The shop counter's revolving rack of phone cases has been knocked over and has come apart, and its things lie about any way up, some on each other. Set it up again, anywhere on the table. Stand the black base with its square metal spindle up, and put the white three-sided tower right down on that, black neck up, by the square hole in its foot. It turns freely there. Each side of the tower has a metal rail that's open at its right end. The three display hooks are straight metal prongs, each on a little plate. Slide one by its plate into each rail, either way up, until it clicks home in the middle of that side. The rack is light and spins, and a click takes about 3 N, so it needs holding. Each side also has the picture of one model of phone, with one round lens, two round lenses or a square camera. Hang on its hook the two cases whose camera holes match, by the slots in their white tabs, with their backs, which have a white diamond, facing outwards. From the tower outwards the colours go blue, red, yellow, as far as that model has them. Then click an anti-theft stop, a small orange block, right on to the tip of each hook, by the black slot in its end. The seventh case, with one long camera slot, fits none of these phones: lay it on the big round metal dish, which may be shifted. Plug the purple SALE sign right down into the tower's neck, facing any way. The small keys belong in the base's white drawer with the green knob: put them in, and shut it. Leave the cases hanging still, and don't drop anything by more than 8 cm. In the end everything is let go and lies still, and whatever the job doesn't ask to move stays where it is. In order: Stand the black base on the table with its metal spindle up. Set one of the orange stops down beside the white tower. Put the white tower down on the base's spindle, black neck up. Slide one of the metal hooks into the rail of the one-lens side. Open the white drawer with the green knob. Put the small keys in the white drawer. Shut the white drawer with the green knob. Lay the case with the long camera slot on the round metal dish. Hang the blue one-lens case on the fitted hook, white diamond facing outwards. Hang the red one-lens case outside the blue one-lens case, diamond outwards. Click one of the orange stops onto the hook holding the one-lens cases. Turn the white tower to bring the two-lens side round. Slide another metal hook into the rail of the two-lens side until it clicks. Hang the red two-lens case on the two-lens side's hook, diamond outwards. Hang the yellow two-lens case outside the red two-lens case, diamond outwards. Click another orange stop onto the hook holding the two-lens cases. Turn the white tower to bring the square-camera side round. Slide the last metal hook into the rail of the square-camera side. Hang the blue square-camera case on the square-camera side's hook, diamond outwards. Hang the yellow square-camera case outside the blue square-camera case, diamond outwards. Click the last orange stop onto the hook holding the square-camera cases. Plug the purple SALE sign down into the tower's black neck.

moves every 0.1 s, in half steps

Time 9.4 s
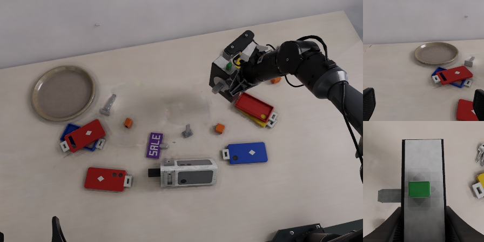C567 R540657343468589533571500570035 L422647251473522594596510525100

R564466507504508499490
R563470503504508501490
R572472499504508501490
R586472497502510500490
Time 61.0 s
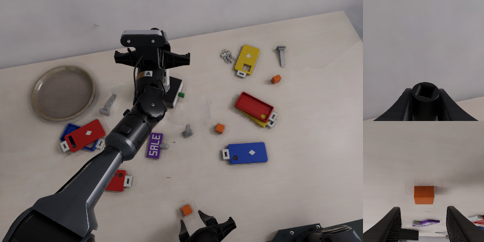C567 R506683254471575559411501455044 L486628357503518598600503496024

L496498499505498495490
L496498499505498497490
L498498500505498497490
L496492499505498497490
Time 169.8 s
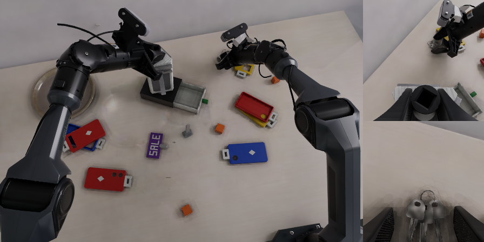C567 R542693387467578553584499554057 L488644355562558553564500423024

R517458477
R524446474
R530440472504504503500
R526454483504506503500
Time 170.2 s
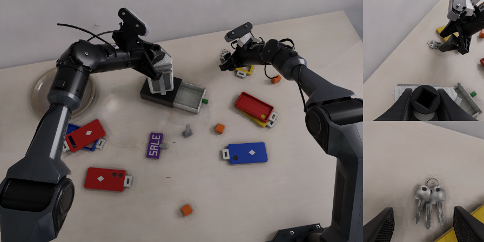C567 R544687382466579552584500555057 L488644355562558553564500423024

R519470496504506503500
R513484505504506501500
R511490504502506500500
R511490504502506502500
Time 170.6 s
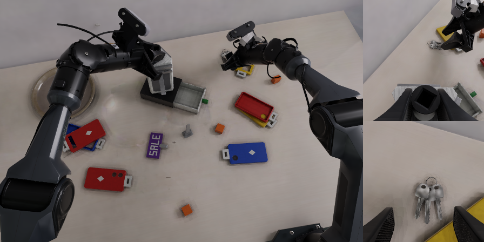C567 R545685381466578552584500554057 L488644355562558553564500423024

R511490504504506503500
R511490506
R507492506
R504494503
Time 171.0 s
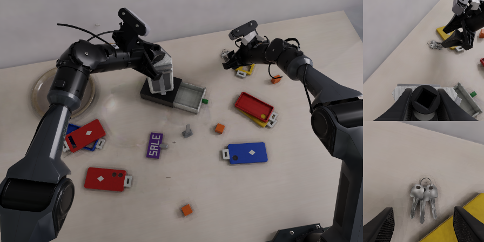C567 R546684381467577554585499552057 L488644355562558553564500423024

hold
hold
hold
hold
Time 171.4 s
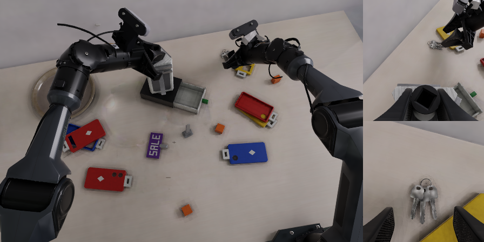C567 R546683381467577554585500552057 L488644355562558553564500423024

R492514509498498498500
R485524515498496498500
R481532521
R479542514496496499500
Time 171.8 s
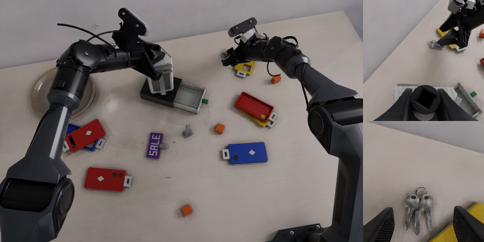C567 R546685385467576556586499552057 L488644355562558553564500423024

R483538505494496499500
R483534503494496499500
R481530504496496499500
R481528504
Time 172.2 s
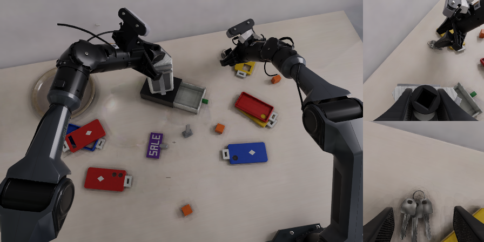C567 R545688387467576556586499552057 L488644355562558553564500423024

R482526498496496499500
R482524498494496499500
R482524500496496499500
R481526502496496499500
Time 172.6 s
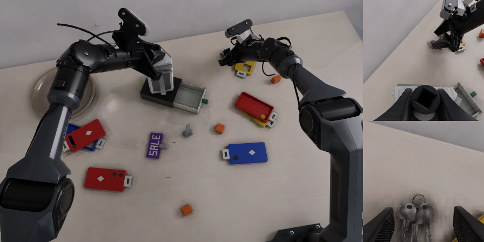C567 R544690389467576556586499552057 L488644355562558553564500423024

R482528500495496497500
R484524497495496497500
R485520493495496497500
R488516491496496499500
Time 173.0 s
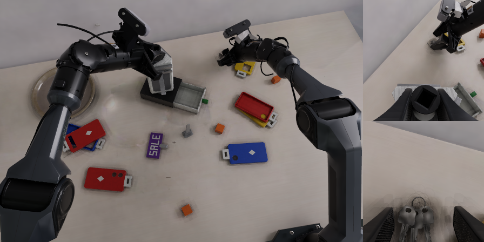C567 R544691389467576556586498552057 L488644355562558553564500423024

R488516491496496499500
R488516491496496499500
R488516491496496499500
R489514492
R491510494
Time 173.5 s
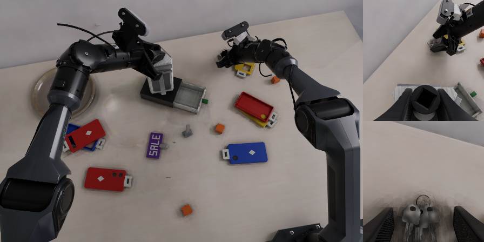C567 R542693389467577555585499553057 L488644355562558553564500423024

R495504497
hold
hold
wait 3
R507490495
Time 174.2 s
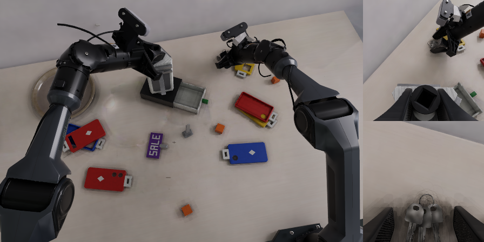C567 R542693388467577554585499553057 L488644355562558553564500423024

R515480489
R518470481
R519458475
R526448473
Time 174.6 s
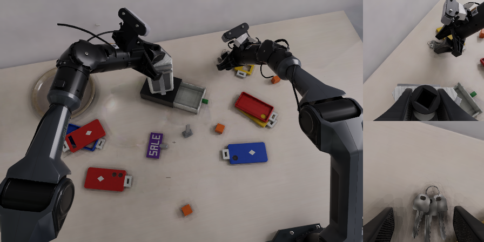C567 R542690384466578552584500555057 L488644355562558553564500423024

R533444470
R528458483
R520474494
R514486501
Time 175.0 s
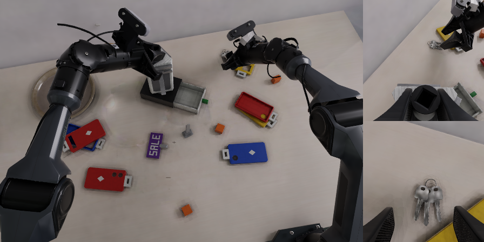C567 R545685381466578553584500555057 L488644355562558553564500423024

R512492500
R512492502
R511490504
R511490504
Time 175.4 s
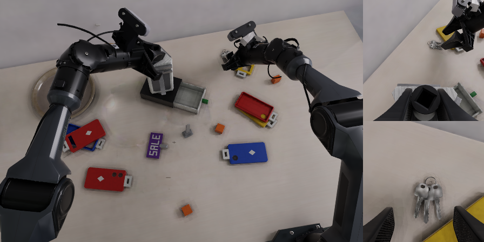C567 R545684381466578553584500555057 L488644355562558553564500423024

R509492506
R505496503
hold
hold
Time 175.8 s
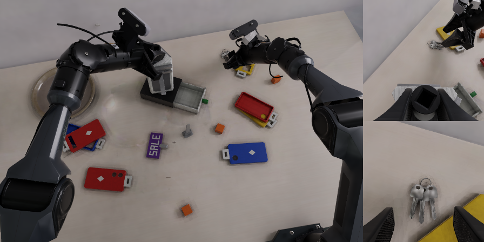C567 R546684381466577554584499554057 L488644355562558553564500423024

hold
R490512510
R481522521
R476530528
R477538524
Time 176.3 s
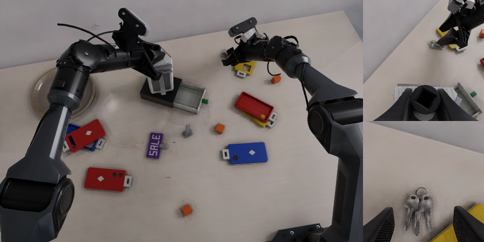C567 R545685386467576556585499552057 L488644355562558553564500423024

R481534512
R480532508494496499500
R482530507494496499500
R481530504494496499500
